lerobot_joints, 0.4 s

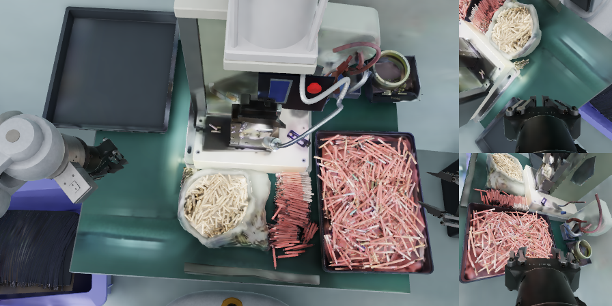R joints -115 31 66 111 5 11 -54, 357 -360 153, 49 52 -70, 86 -17 48, 58. L joints 63 -21 -10 -122 27 -8 69, 381 248 117, 25 -25 -93, -63 69 -36, 13. Camera 95 9 1009, 34 2 -94, 6 -100 0
{"right_j1.pos": -114.5, "right_j2.pos": 30.9, "right_j3.pos": 66.0, "right_j4.pos": 111.5, "right_j5.pos": 5.4, "right_j6.pos": 10.7, "right_j7.pos": -54.2, "right_grip.pos": 57, "left_j1.pos": 63.3, "left_j2.pos": -20.8, "left_j3.pos": -10.0, "left_j4.pos": -121.8, "left_j5.pos": 27.0, "left_j6.pos": -7.5, "left_j7.pos": 68.6, "left_grip.pos": 13}

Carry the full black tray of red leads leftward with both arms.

{"right_j1.pos": -110.2, "right_j2.pos": 20.5, "right_j3.pos": 59.8, "right_j4.pos": 106.1, "right_j5.pos": 0.6, "right_j6.pos": 21.7, "right_j7.pos": -53.3, "right_grip.pos": 45, "left_j1.pos": 54.0, "left_j2.pos": -26.8, "left_j3.pos": -0.9, "left_j4.pos": -125.4, "left_j5.pos": 28.9, "left_j6.pos": -14.1, "left_j7.pos": 76.2, "left_grip.pos": 12}
